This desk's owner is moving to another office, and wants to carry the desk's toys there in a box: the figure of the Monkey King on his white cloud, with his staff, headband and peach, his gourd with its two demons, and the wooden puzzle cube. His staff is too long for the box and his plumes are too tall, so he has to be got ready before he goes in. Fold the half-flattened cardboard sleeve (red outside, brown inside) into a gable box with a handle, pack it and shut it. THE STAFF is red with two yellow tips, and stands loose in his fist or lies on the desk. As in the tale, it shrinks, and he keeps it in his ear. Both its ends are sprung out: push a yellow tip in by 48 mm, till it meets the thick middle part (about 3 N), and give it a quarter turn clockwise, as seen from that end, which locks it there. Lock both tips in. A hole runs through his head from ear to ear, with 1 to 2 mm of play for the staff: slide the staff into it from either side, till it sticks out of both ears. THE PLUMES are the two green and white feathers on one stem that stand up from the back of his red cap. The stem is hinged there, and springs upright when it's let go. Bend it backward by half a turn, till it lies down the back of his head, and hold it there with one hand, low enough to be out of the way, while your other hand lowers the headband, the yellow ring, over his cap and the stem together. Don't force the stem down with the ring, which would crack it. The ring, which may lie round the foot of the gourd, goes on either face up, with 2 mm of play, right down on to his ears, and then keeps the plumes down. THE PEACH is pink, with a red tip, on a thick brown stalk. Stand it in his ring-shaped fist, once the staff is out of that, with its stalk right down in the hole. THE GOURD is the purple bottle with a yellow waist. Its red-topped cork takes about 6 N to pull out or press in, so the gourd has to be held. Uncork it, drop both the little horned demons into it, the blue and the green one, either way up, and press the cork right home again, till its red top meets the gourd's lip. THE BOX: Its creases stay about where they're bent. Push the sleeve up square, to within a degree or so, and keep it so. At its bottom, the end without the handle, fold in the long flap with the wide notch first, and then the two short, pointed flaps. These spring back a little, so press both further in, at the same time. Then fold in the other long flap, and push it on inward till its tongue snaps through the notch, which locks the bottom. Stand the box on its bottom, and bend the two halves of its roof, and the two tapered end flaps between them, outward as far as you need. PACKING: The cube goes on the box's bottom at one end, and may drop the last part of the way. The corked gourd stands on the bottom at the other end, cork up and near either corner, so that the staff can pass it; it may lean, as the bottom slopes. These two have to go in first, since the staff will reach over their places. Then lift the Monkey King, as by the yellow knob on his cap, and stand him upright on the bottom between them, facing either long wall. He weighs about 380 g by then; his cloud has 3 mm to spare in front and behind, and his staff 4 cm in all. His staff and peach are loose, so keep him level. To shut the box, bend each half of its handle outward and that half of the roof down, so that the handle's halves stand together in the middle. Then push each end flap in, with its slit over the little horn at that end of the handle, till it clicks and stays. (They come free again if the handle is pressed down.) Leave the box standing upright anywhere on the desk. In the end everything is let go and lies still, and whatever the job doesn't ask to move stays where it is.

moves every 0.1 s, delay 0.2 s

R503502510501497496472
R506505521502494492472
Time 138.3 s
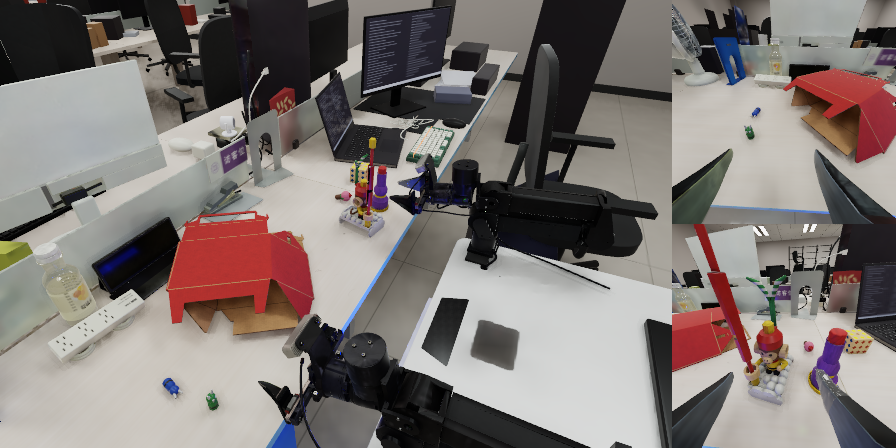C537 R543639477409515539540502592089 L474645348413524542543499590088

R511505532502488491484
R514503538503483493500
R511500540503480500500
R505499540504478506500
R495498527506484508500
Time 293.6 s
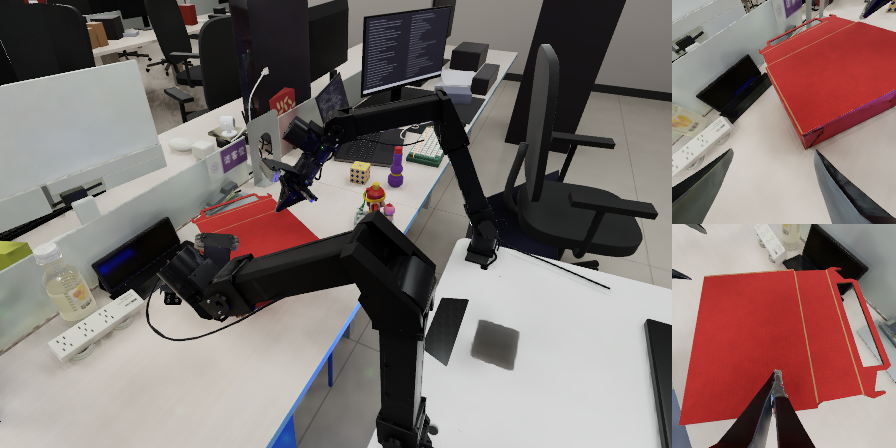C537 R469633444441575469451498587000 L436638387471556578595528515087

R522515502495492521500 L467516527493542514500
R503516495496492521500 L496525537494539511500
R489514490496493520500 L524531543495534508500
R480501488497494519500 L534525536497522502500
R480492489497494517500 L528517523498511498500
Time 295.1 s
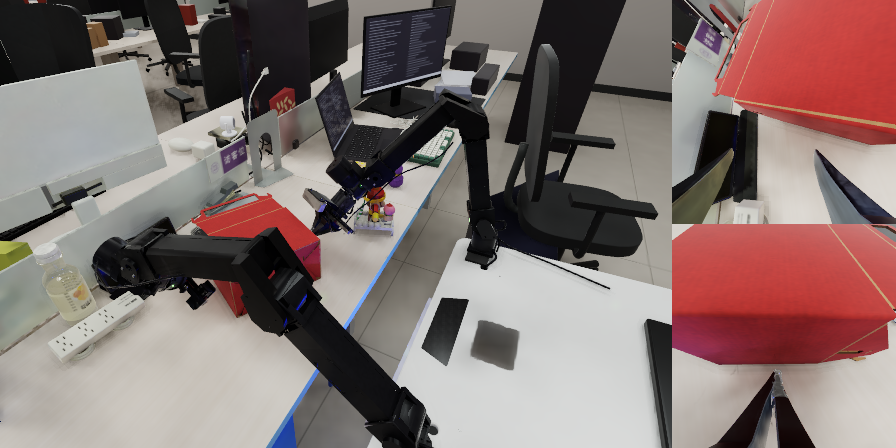C537 R484656447431559459445493583000 L424647406511561578569552450087

R499498499
hold
hold
hold
R497499498 L505500503
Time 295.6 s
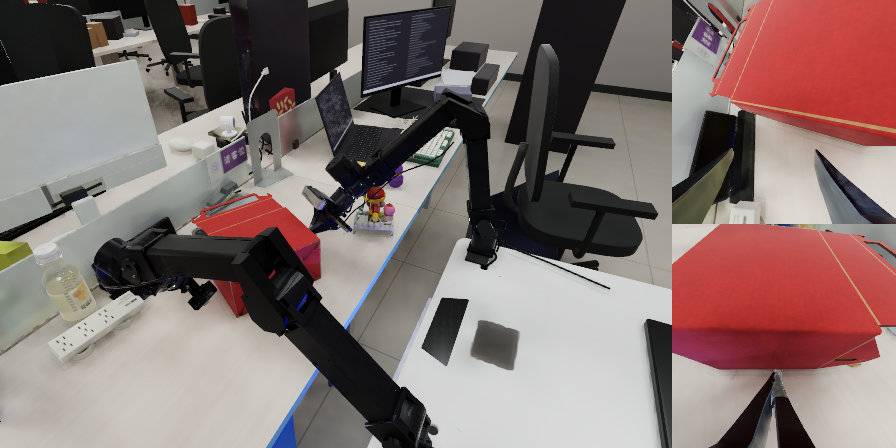C537 R483654447430558459444492583000 L425647406511561578570551450087

R495500496 L511500506
R493501495 L511500507
R492503496 L508500507
R493504497 L504501505
R494504498 L502502503
R495504497 L504502503
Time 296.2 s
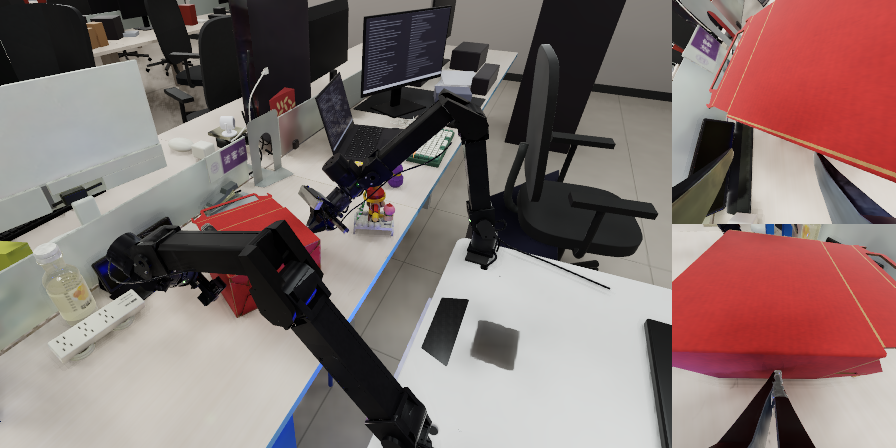C537 R480653445429557458443490582000 L429646408512561578570551450087

R495504496 L507502504
R496503496 L508502505
R497503497 L508502505501501497500
R501502500500496500500 L515504505498501492500
R503502503500493500500 L521505504496500488500
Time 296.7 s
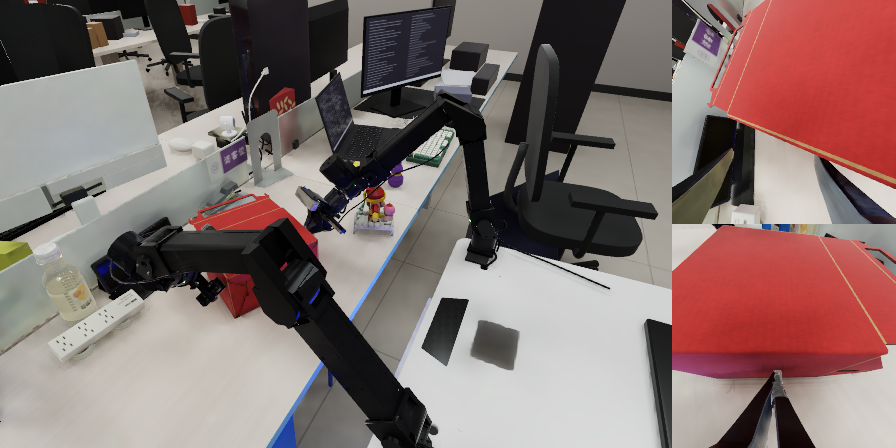C537 R479654445429558459444491583000 L428646408508562578569553451087

R507502506499489500500 L530508503492499483500
R510502506499486500500 L534510503490498480500
R512502506499483500500 L540511502488498477500
R514501505499482500500 L542512501488497475500
R515501503498481499500 L544513501488497474500
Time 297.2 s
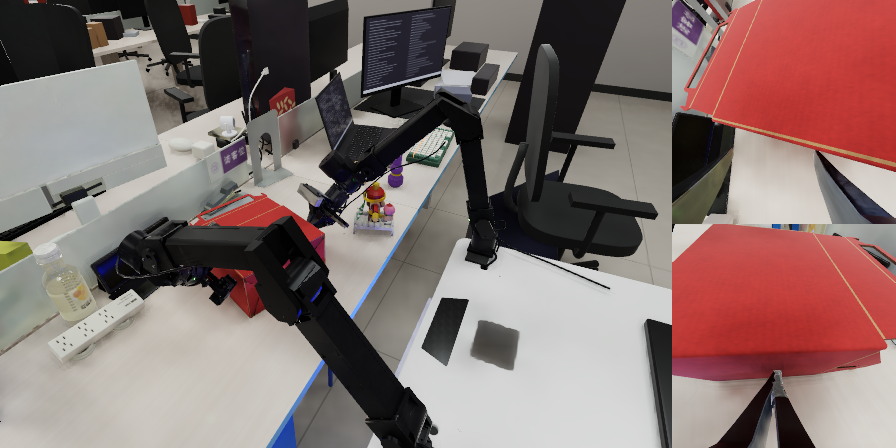C537 R481654449434558452436490576000 L436649407517568571579534449087

R515501502497480499500 L544513502488496474500
R515501500497481499500 L543513502488497475500
R516501498496482499500 L541512502489497476500
R514501496496484499500 L535511502492497479500
R513501494495486499500 L530509503494497482500
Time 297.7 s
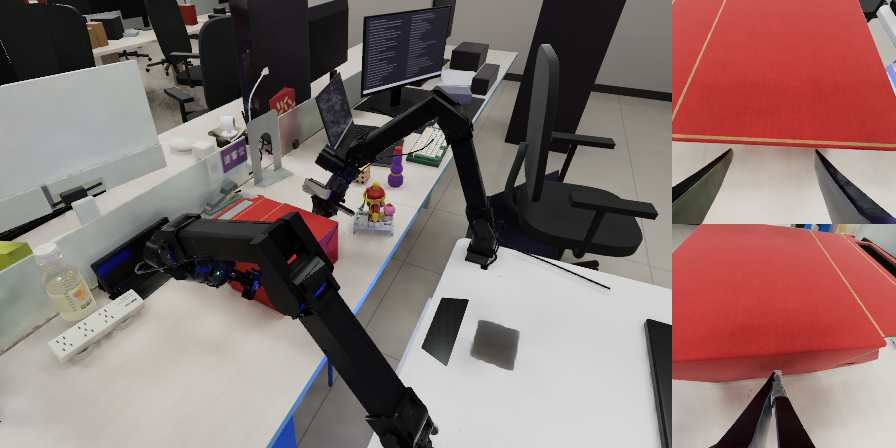C537 R485654456447560440420489559000 L453653405537572559587495451087

R509493493496491499500 L521498504497499488500
R507485491496495499500 L514488505500500493500
R505477491495497499500 L511479505504501501500
R505471491496497500500 L510474506507501507500
R506472490496498500500 L509474506511502513500
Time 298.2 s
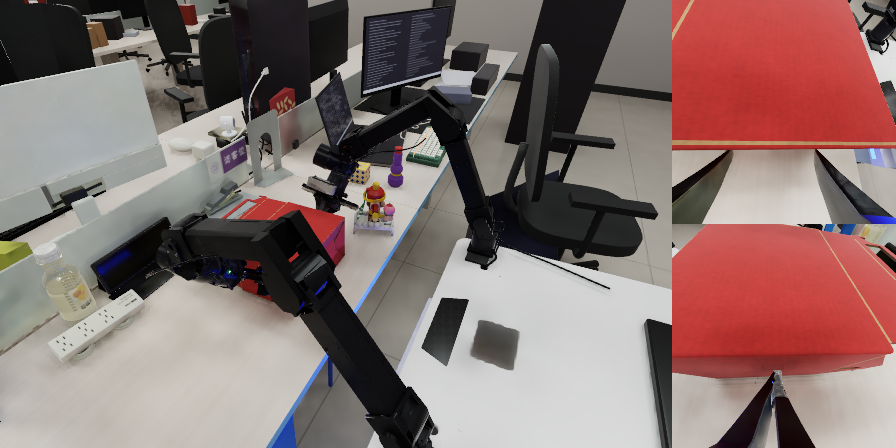C537 R488652457455560434413490549000 L460653404546571554587477456087

R507477490495498500500 L510479506512502516500
R508481490495498500500 L510483506513502519500
R508481491496498500500 L510483507514503522500
R509480491496498500500 L509483508516503525500
R509481491496498500500 L510484508517503526500
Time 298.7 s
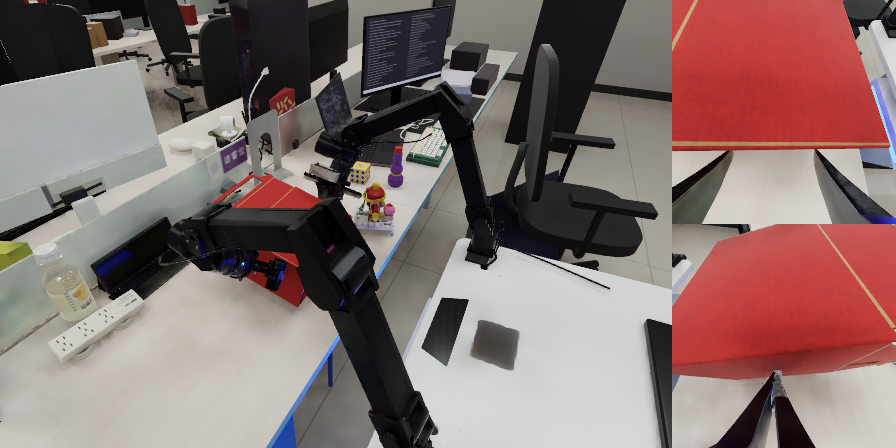C537 R490643456456560433413490549000 L463643403528572563590504456087

R509484491496498500500 L510485508517503528500
R509485491496498501500 L509486508517503529500
R509489491496498501500 L509489508518504529500
R509492491496498500500 L510492508518504529500
R509496491496498500500 L509494508517504530500
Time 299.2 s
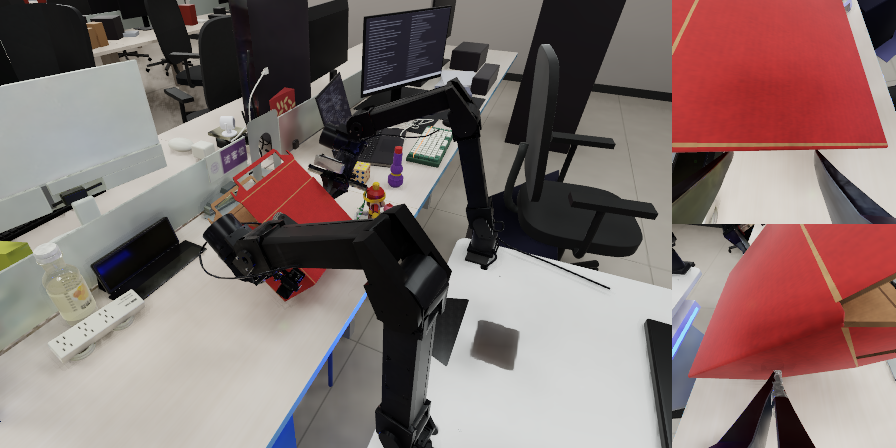C537 R494637455456560433413490549000 L467639402499563577578549462087

R508498491496498500500 L509495508517504530500
R507500491496498501500 L508497507516505529500
R506502491496498501500 L508497507515505529500
R505503492496498501500 L508499507514504527500
R503504492496498501500 L507500507514504525500
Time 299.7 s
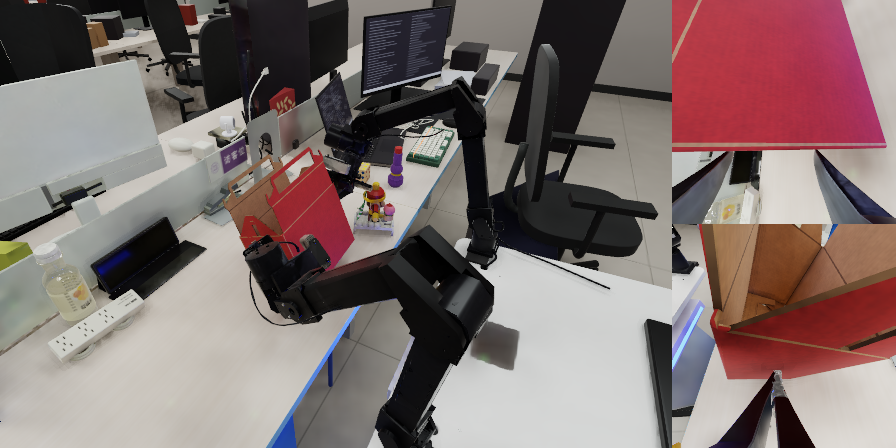C537 R497638454456560433413491549000 L469640402477540589550583475087

R504508491496498501500 L508504506512504522500
R504511491496498501500 L509506505510504520500
R504509490496498501500 L510505504507504513500
R504506490496498501500 L511502504505505508500
R504505490496498501500 L511503504503504504500
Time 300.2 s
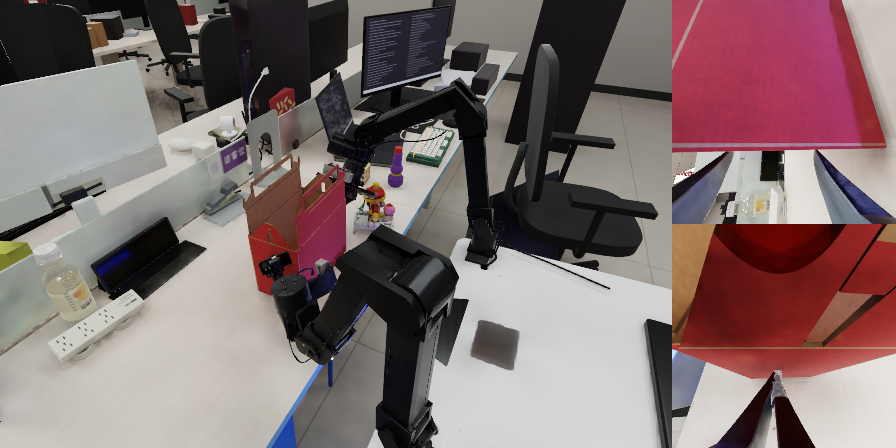C537 R499643454456561434413491549000 L470646402468519593524596488087

R505506489495498501500 L511504503503504503500
R505502492495498501500 L509500502502504503500
R505499494495498500500 L507498500502505502500
R506498497495498499500 L505499498501504501500
R507498499496498499500 L503499496501503501500
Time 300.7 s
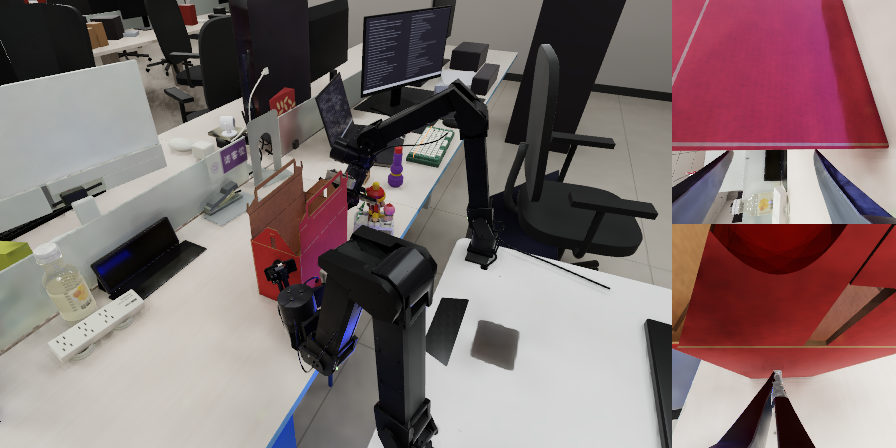C537 R500647454455560434413489549000 L471648401468516594519598490087

R506498499496498499500 L501499497
R504500499497499499500 L499499498
R503501499 L497499498
R503502499498500498500 L497500498
R503503499498500498500 L497501498
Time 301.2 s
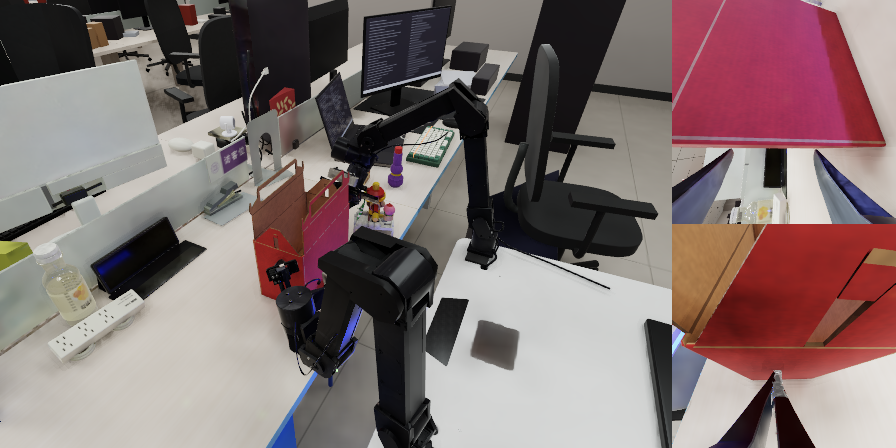C537 R501645454456558431413489547000 L473647401473515595519598490087

R503503499498500498500 L497501498
R503503499 L497501498
R502502499 L498501499
hold
hold
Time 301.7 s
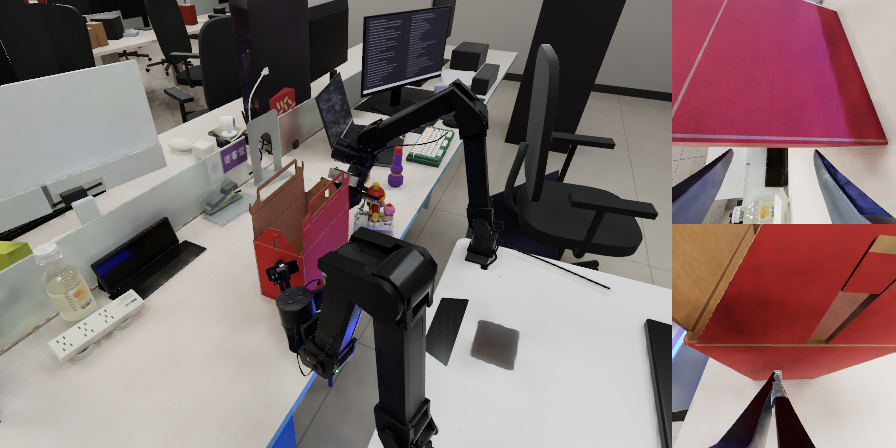C537 R501646453456557431412491547000 L473647401473514595518598491087

hold
hold
R501498502 L498500497500500500460
R502495504 L497499493500500500460
R505482510 L496489479500501499460
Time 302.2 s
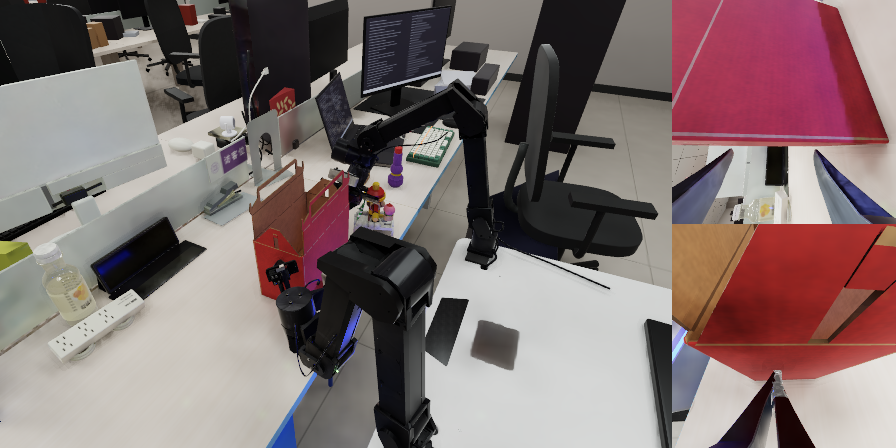C537 R502646453457557430412491547000 L472647400472514595518598491081

R508470516 L498478468500502498460
R508452511500500500500 L506463474500503479460
R506439503500501499500 L515455486500505461472
R503435493 L517451505499505452491
R501439489499502498500 L515455518497503451500
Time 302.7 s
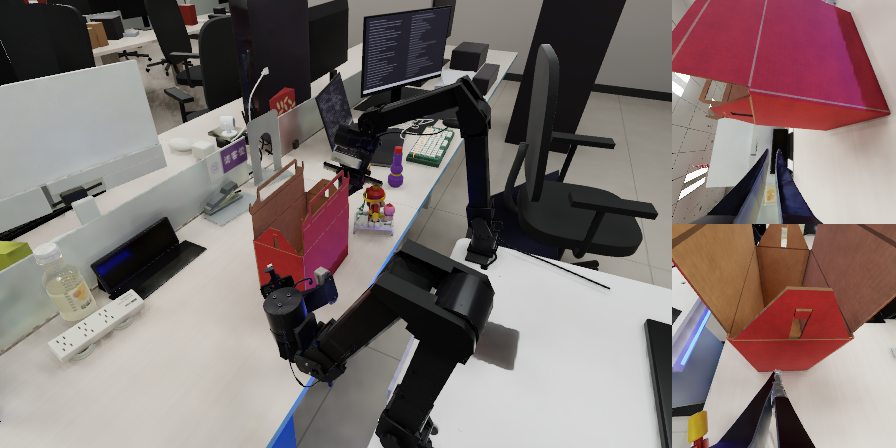C537 R503633459456557431413492548000 L471634391473515595527596493005

R499443483498503496500 L512462525496501458500
R497443480499504496500 L509467525496500465500
R494443473499505496500 L505473526495499470500
R491444469499505496500 L504473527495499472500
R485454462499507495500 L502472534495498470500
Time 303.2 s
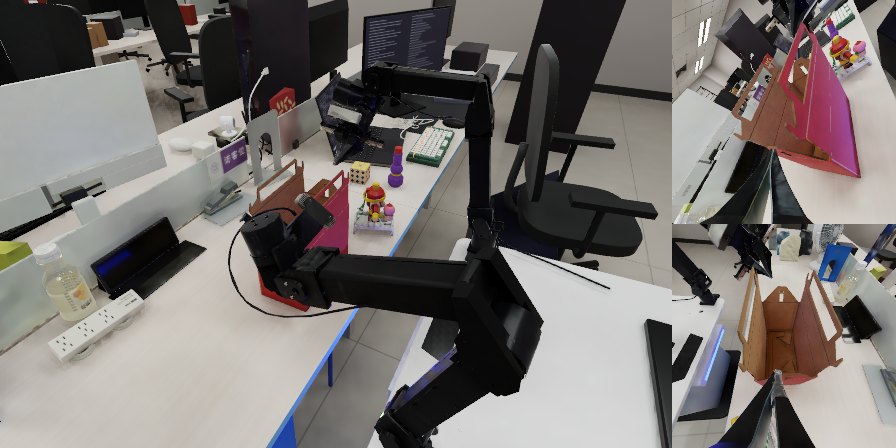C537 R501603452454556431414492550000 L475612401490528595575565489000

R481464456499508493500 L501471540494498467500
R482499463499508494500 L495479546492497462500
R485530474499508495500 L491487549490496459500
R488534491501507498500 L492499535492497470500
R490519497501505503500 L496505520496498483500
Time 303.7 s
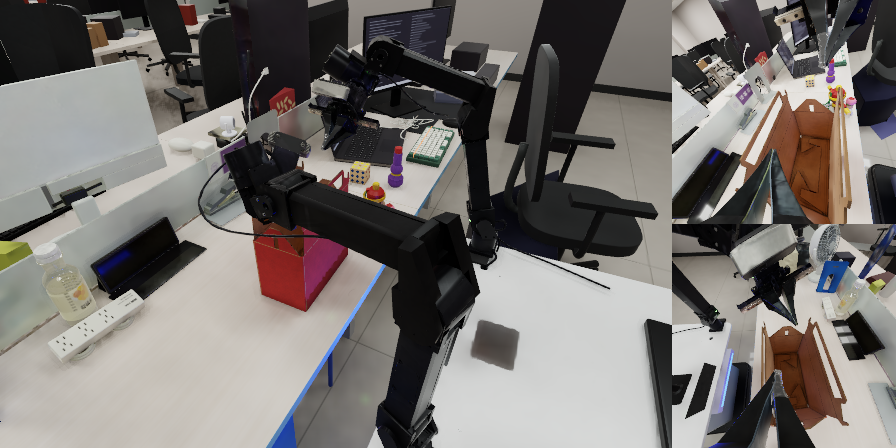C537 R495590433455557432417501556000 L473599420504538592597522487000

R494504501501503504500 L501501508499500493500
R496498501501502504500 L502497503
R498496501502501503500 L503495500
R498496501502501502500 L503496500
R498496501502501502500 L504497500
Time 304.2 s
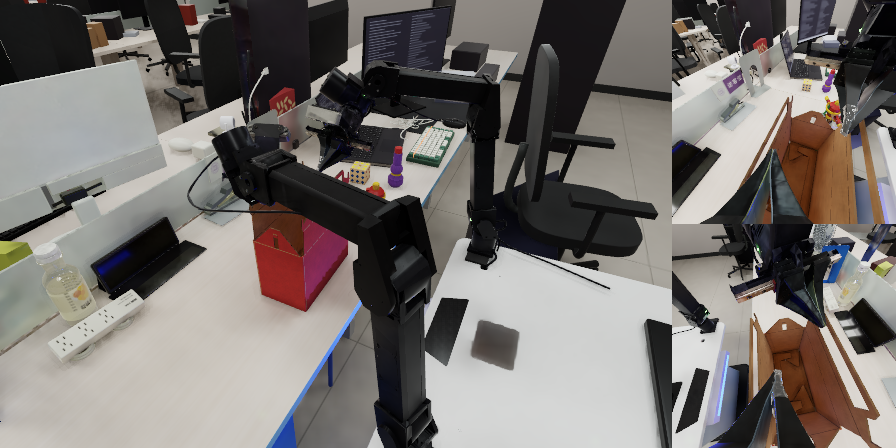C537 R493599431453558433419502559000 L471601428508542590599502490000

R498497501 L504496500
R499498501 L503497500
R499498501 L502498499
R499498501
hold
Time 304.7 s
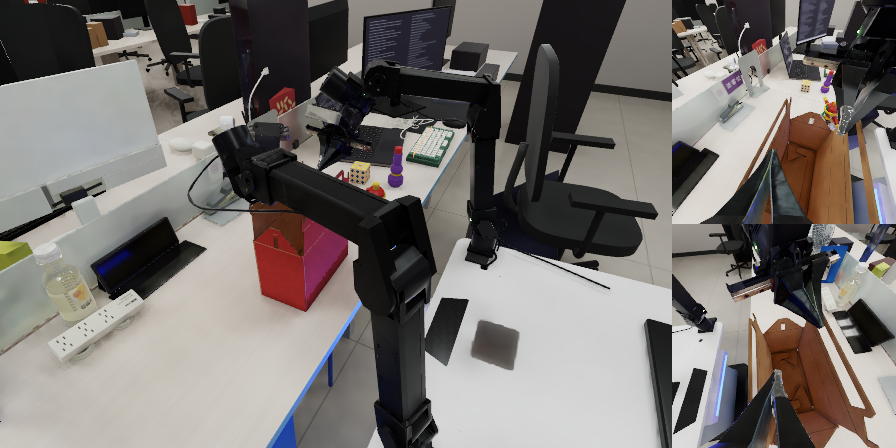C537 R493599431452558434420501560000 L471600428509542590599501489000

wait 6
R499504497 L500504504497500501500
R498508494 L499507508494500501500
R501514491 L494513511493500501500
R504517491 L490518511493499501500
R514510489 L481514512495499502500
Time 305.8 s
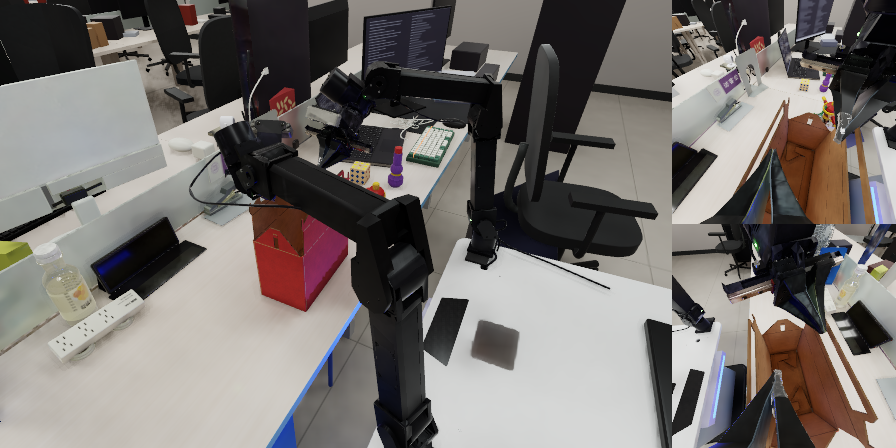C537 R492600430451558435420499560000 L472600430510545589599500488000

R523503487 L473507513498499502500
R528501485 L470507514
R528504485 L468510513
R527510486 L471514513
R527513487 L473516512
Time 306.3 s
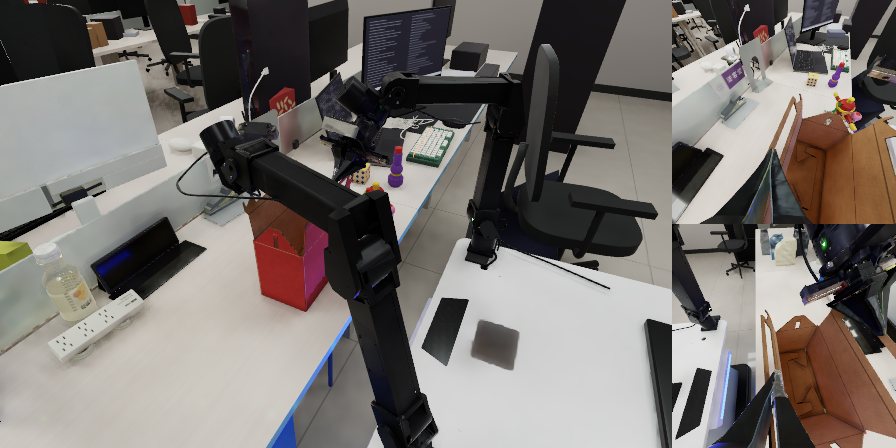C537 R502603424451558435420499559000 L463605436509549587599501489000

R525517488 L475520511
R523520488 L477523510
R519524490 L480527509
R516526491 L482528508
R511530493 L484528507
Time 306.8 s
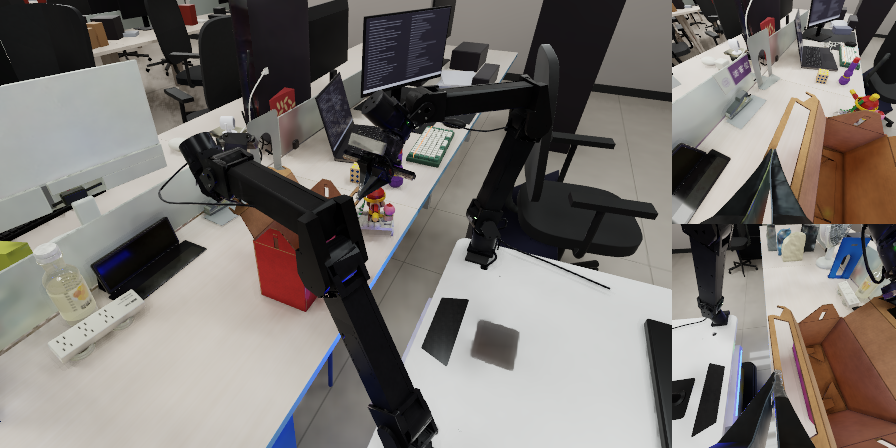C537 R515609418451558435420499559000 L452614442510550586599499489000

R508532494 L485531506
R502533498 L493504502
R498533500 L500475499
R498501500 L518471491
R499471500 L531484484
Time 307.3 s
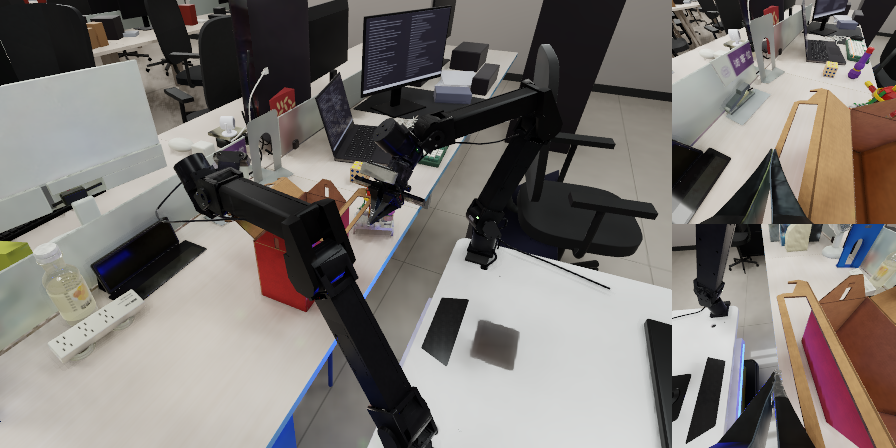C537 R520624415451558435420500559000 L447622444510550586599500489000

R488464506 L538498482
R478477512 L537499483
R466496518500500496500 L518509491
R462502519 L500519500
R477516511 L488523505
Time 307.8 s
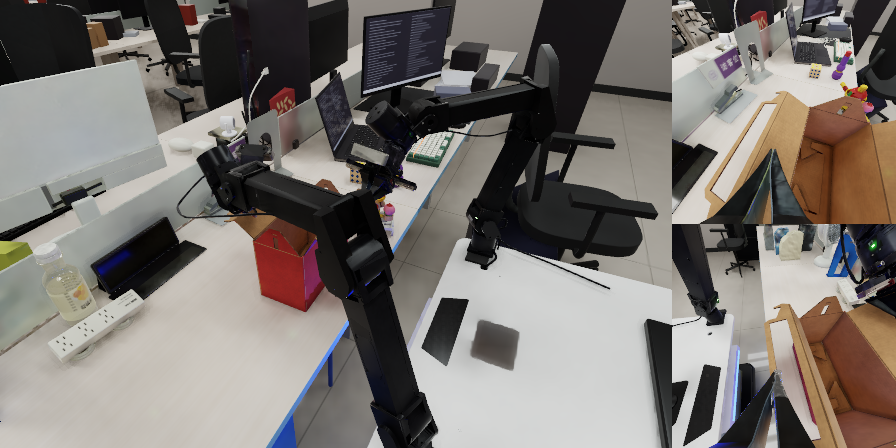C537 R513613418449557436421498561000 L462617436511550586599500487000

R495527502 L485520506
R507526495 L486517505
R509523496 L488516504
R509517495 L491512503
R507518496 L493512502
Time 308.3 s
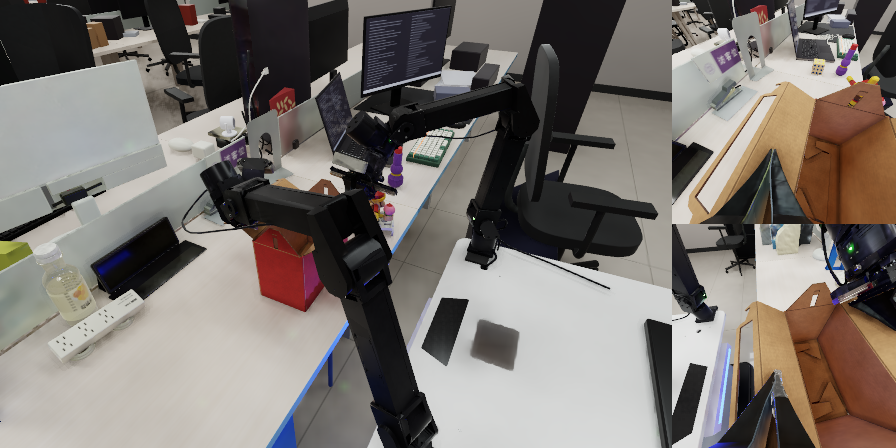C537 R506621422451558435420500560000 L460625438510549586599500488000

R505516497 L495508501
R503512498 L495506500
R501507499 L496505500
R501505499 L496505500
R501504499 L496504500
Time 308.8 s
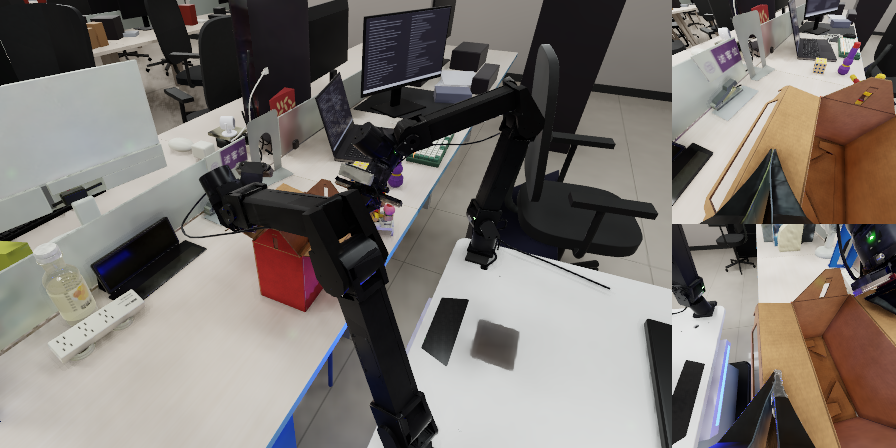C537 R509626420450557435420499560000 L459627438510549587599500488000

R501504500 L496505500
R501504500 L497504499
R501504500 L497502499
R501504500 L498501499
R501503500
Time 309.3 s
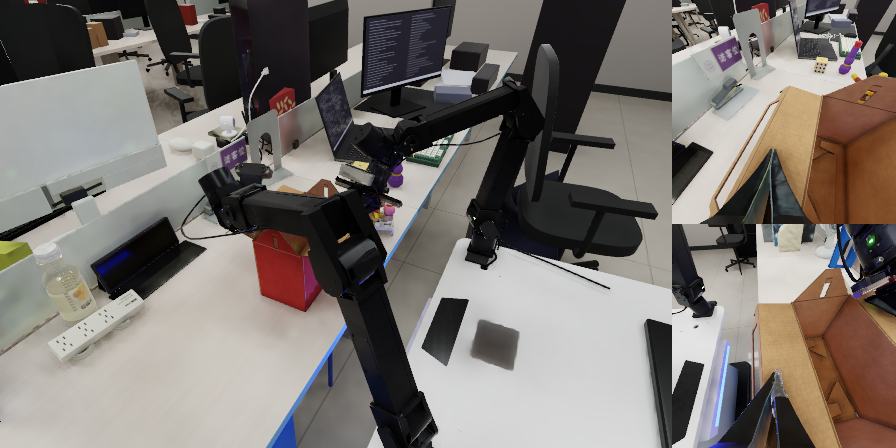C537 R509626420450557435420499560000 L458628438510549587599500488000

R500503500
R500502500
hold
hold
hold
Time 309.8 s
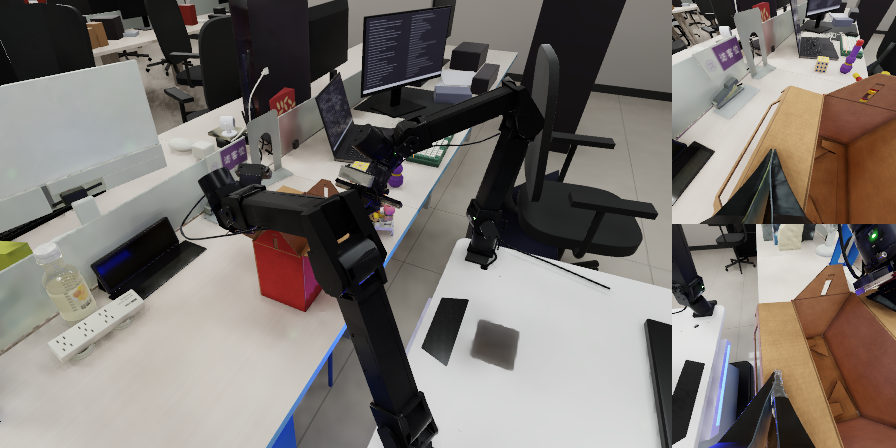C537 R509627420451557435420500560000 L458628438509549587599501489000

hold
R502491502500500500540 L500493498
R503481504500500500540 L500486496
R506464511500501500540 L500474494
R508451517500502500540 L501464492
R510467540502512492531 L502467493
R512488559504522484516 L503476494
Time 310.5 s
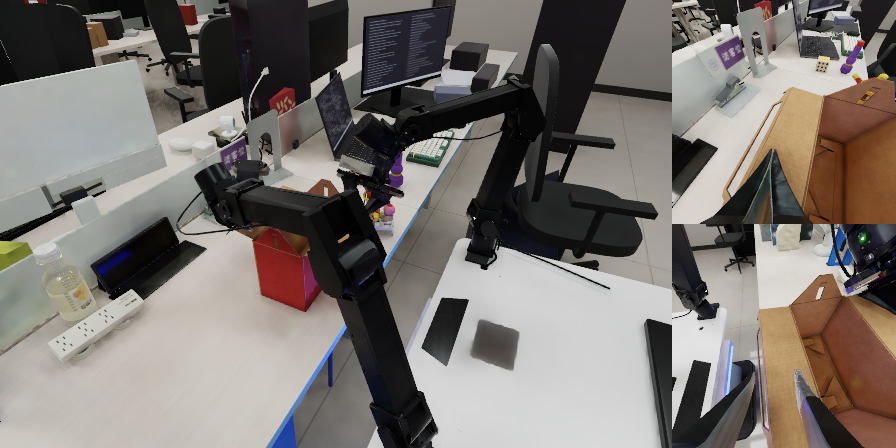C537 R510619423450559436421501562051 L457624437509551586599500490000

R512507572505525481500 L504488497
R511510573505522484500 L505492499
R510514572504518486500 L504493500
R509515571504516488500 L504493501
R509516570504515489500 L504492501
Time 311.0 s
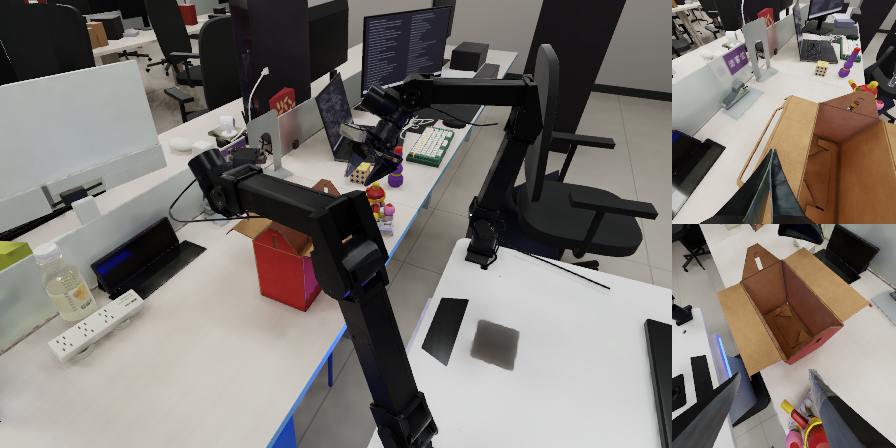C537 R514616452447573457448511584074 L456618435508551586600500490000

R508516570504514490500 L504492501
R508516570504514490500 L504494500
R508517570504514490500 L502496500
R508518570504514490500 L501498501
R507519570504514490500
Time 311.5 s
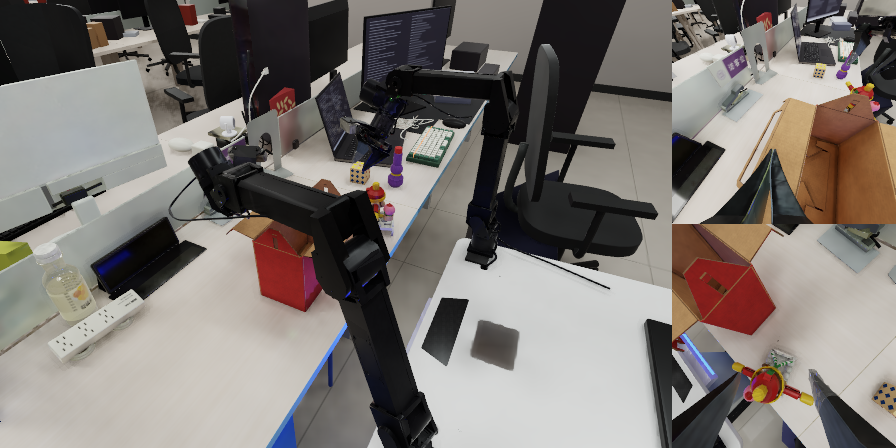C537 R518624487453585475474514596074 L457616435509550586599501489000

R507520570503515490500
R508520569503516489500
R508522569504517488500
R508523568504519487500
R508526565505522485500
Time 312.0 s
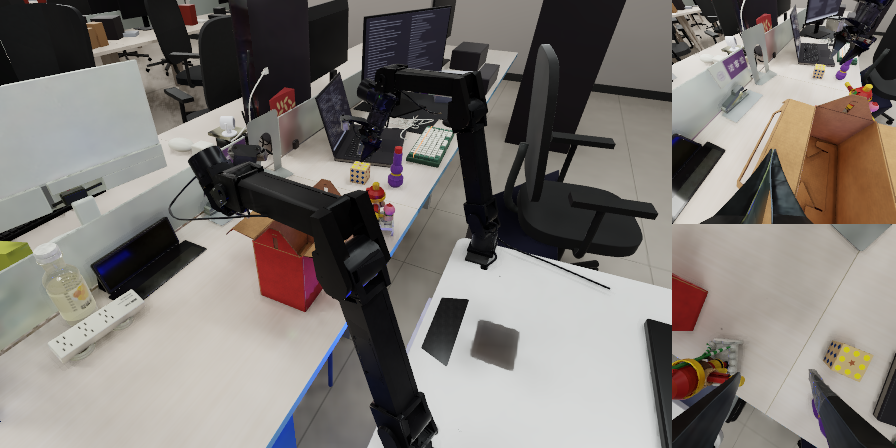C537 R521635521465593490501511599074 L457616435509549587599501489000

R508528562505525483500
R506524543503520487500
R505519524501513492500
R504507509501506497500
R502500504
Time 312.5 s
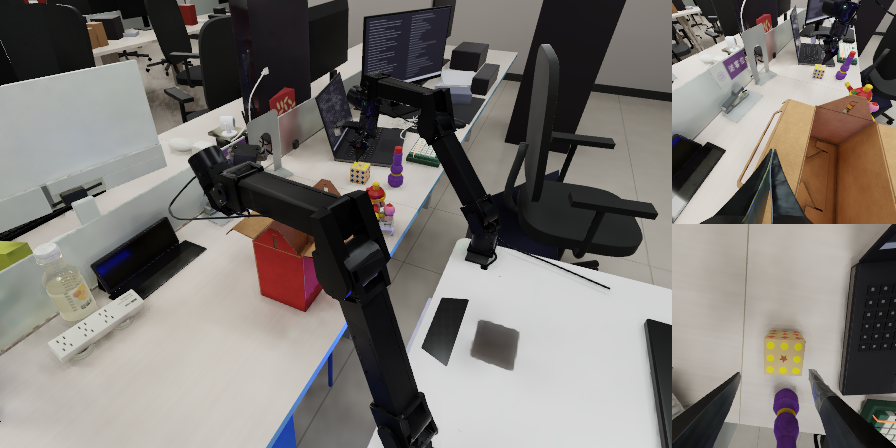C537 R523649547486599504533501595074 L457616435509549587599501489000

R501497502
R500495502
R501495502
R501495502
R500495502
R500496501
R500497500
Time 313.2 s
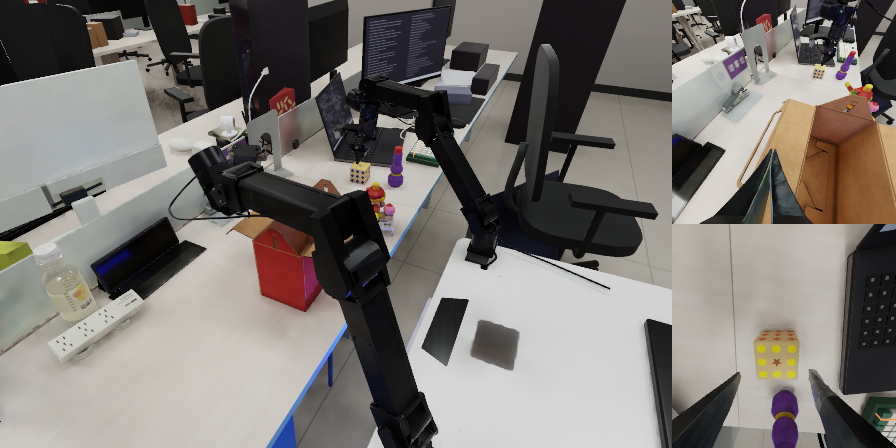C537 R524650549488599505536500593074 L457616435509549587599501489000

hold
hold
hold
R500507500
R498514500500501500500
R496521501
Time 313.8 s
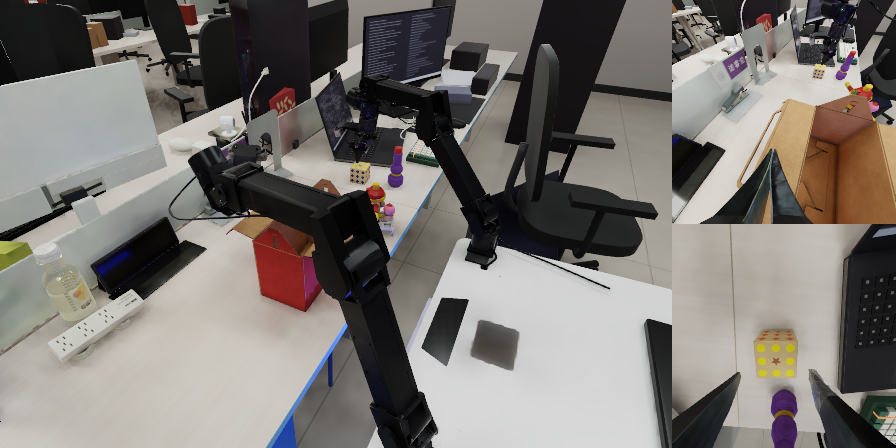C537 R524650549488599506536499593074 L457616435509549587599501489000

R495524502
R494518502
R495511502
R496505501
R498503500
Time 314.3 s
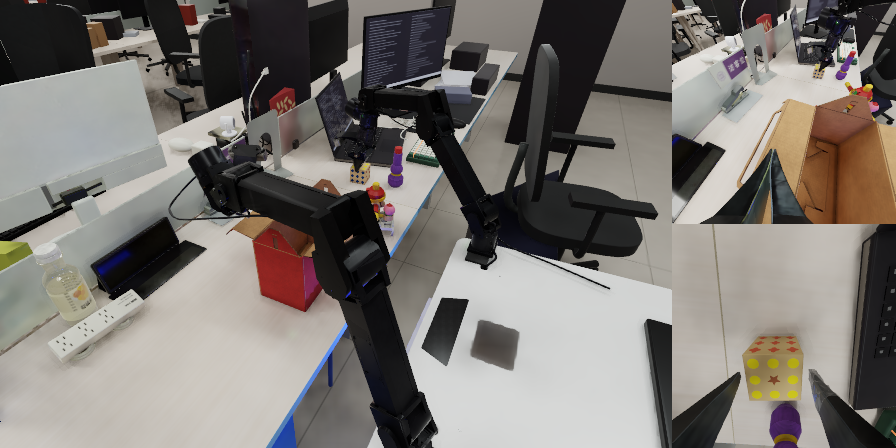C537 R523658549488599506537499593074 L457616435509549587599501489000

R498502500
R498502500
R498502499
R499502500
R500502500
hold
